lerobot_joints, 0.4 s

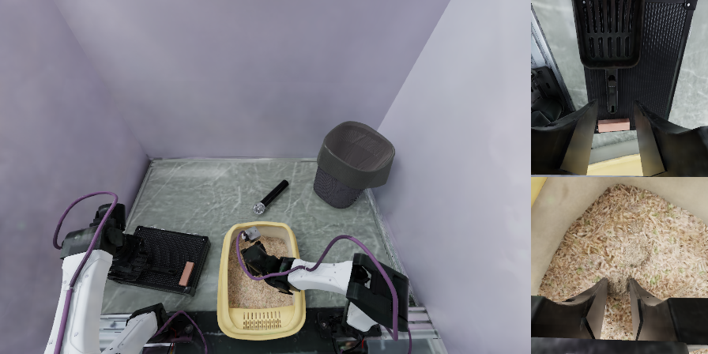R joints 63 96 43 6 17 27, 204 27 35, 56 47 -68, 53 -84 -13, 29. L joints 16 61 63 -77 -19 -64, 173 380 186, 16 38 -91, 98 -17 10, 45. Camera -50 -2 858, 63 -4 -78, -3 -100 3
{"right_j1.pos": 63.4, "right_j2.pos": 95.5, "right_j3.pos": 43.4, "right_j4.pos": 6.1, "right_j5.pos": 17.1, "right_j6.pos": 27.2, "right_grip.pos": 33, "left_j1.pos": 15.6, "left_j2.pos": 61.0, "left_j3.pos": 63.5, "left_j4.pos": -76.9, "left_j5.pos": -19.0, "left_j6.pos": -63.5, "left_grip.pos": 52}

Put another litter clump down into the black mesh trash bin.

{"right_j1.pos": 62.8, "right_j2.pos": 84.6, "right_j3.pos": 58.7, "right_j4.pos": -19.1, "right_j5.pos": 16.7, "right_j6.pos": 26.9, "right_grip.pos": 0, "left_j1.pos": 15.6, "left_j2.pos": 61.0, "left_j3.pos": 63.5, "left_j4.pos": -76.9, "left_j5.pos": -19.0, "left_j6.pos": -63.5, "left_grip.pos": 52}
